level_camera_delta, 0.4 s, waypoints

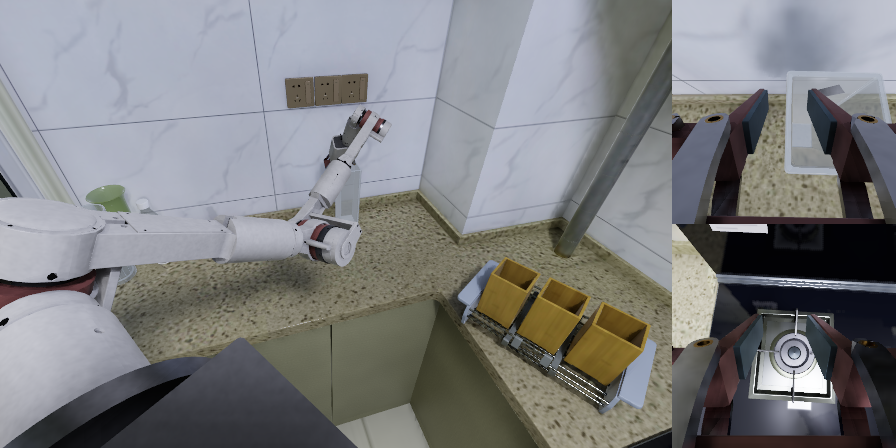R 778 492 70, 53 83 18, 32 0 -95, 40. L 4 503 969, -16 78 61, 96 -1 26, 36. Base. Head 41 37. Camera 728, 0 60 80, 100 0 0

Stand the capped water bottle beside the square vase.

R500500500500500500501 L506417484499502500502 B500500500 E500500
